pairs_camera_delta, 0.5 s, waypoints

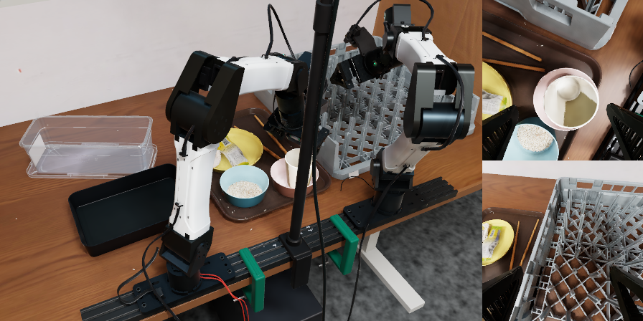R 273 -221 1181, -45 11 89, 81 -37 46, 94. L 138 -39 1101, 21 55 81, 78 41 -48, 93. Camera 811, 0 -76 -64

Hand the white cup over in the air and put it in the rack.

R: position x=+0 y=+0 z=+0 | L: position x=+14 y=+45 z=+24 rotation rx=-0.6 ry=+1.5 rz=+1.8
